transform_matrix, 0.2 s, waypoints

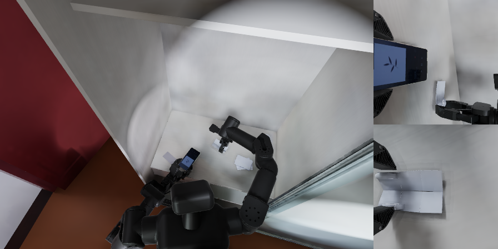R 517 -278 28, 0 0 -100, 75 -66 0, 58. L 418 -6 53, 70 -58 -42, -64 -77 0, 78. Camera -87 10 1345, 53 -3 -85, -8 -100 -2
right matrix: 0.663 0.748 -0.001 0.517 0.748 -0.663 -0.004 -0.278 -0.004 0.002 -1.000 0.028; gripper: 0.058
left matrix: 0.324 -0.638 0.699 0.418 -0.270 -0.770 -0.578 -0.006 0.907 -0.002 -0.422 0.053; gripper: 0.078

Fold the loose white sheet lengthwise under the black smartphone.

right matrix: 0.663 0.748 -0.002 0.516 0.748 -0.663 -0.003 -0.277 -0.004 0.001 -1.000 0.036; gripper: 0.044
left matrix: 0.324 -0.638 0.699 0.418 -0.270 -0.770 -0.578 -0.006 0.907 -0.001 -0.422 0.053; gripper: 0.038
